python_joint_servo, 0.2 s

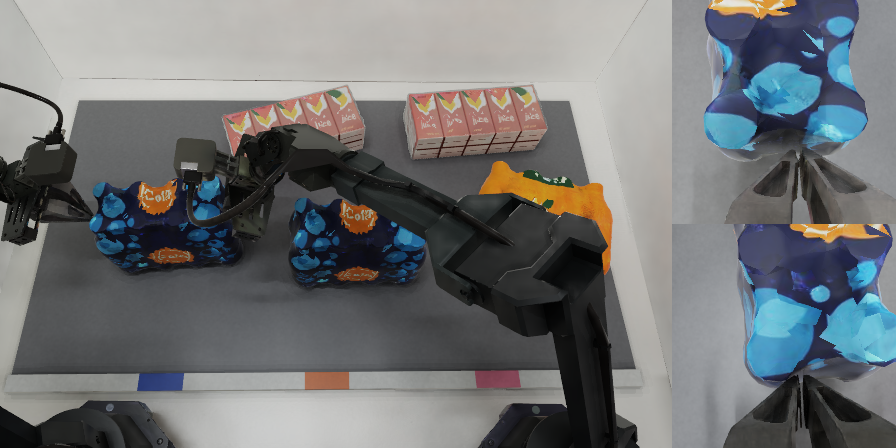R joints 43 34 -9 27 47 -61, 351 148 151, 0 50 -87, 100 0 0, 0. L joints 27 16 20 -28 71 130, 339 369 152, 0 -50 -87, -100 -2 1, 0. Camera 5 -2 852, 42 -1 -91, 0 -100 1
right.servo_j([0.750, 0.594, -0.154, 0.479, 0.819, -1.073])
right.gripper.move(0.000)
left.servo_j([0.476, 0.283, 0.351, -0.494, 1.233, 2.262])
left.gripper.move(0.000)

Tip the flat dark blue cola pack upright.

right.servo_j([0.726, 0.622, -0.131, 0.519, 0.795, -1.162])
left.servo_j([0.502, 0.325, 0.374, -0.508, 1.175, 2.296])
